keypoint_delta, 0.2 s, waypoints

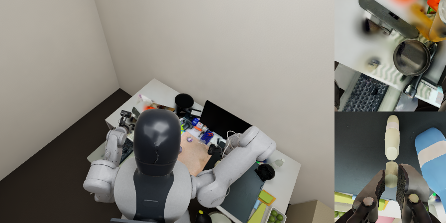R 419 1160 403, -1 100 -1, 42 1 91, 14. L -232 1101 653, 19 58 79, 97 2 -25, 121. Camera 1332, 2 82 57, 100 -3 0

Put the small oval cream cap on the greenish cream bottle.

R501507499506500513494500488
